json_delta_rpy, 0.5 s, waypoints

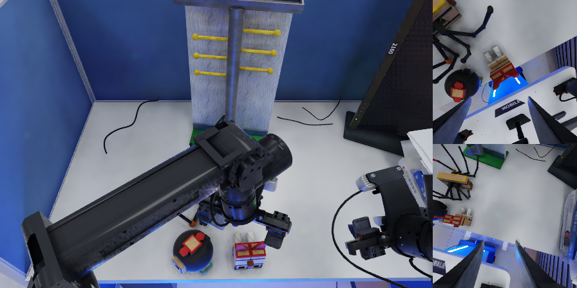R 219 -275 215, 55 14 -82, 24 -97 -1, 49. L 234 -65 159, -5 -15 -99, -46 -87 16, 87. Camera -2 2 703, 65 -3 -76, -3 -100 1

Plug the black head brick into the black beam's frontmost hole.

{"right": {"position": {"x": 0.0, "y": 0.0, "z": -0.1}, "rotation": {"roll": 0.0, "pitch": 0.0, "yaw": -0.1}}, "left": {"position": {"x": -13.8, "y": -16.9, "z": -22.3}, "rotation": {"roll": 7.0, "pitch": -0.6, "yaw": 22.2}}}
